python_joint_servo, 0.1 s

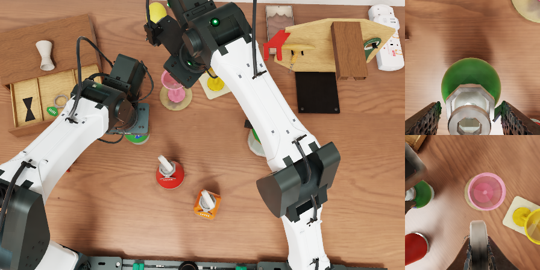R joints 31 126 134 -77 -9 -22, 414 27 217, 22 32 -92, 81 -58 -1, 11. L joints -20 98 69 -49 -3 -18, 336 146 90, 21 0 -98, -1 -100 0, 52. Camera 47 -26 869, 32 1 -95, 3 -100 0
right.servo_j([0.544, 2.199, 2.341, -1.346, -0.165, -0.377])
right.gripper.move(0.011)
left.servo_j([-0.353, 1.718, 1.211, -0.861, -0.052, -0.321])
left.gripper.move(0.052)

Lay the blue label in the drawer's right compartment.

right.gripper.move(0.000)
left.gripper.move(0.009)
